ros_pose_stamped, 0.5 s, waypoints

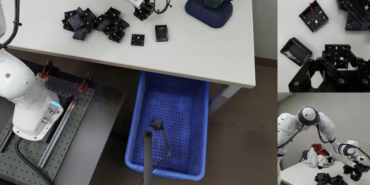R 549 -274 74, 0 0 -100, 44 90 -1, 58. Camera -152 -481 831, 37 12 -92, 30 -95 0
pose: {position: {x: 0.5487, y: -0.2738, z: 0.0741}, orientation: {x: -0.227, y: -0.974, z: 0.002, w: 0.002}}
gripper: {position: 0.0584}

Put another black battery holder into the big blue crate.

pose: {position: {x: 0.4132, y: -0.4108, z: 0.0948}, orientation: {x: -0.327, y: -0.945, z: 0.009, w: 0.004}}
gripper: {position: 0.0183}
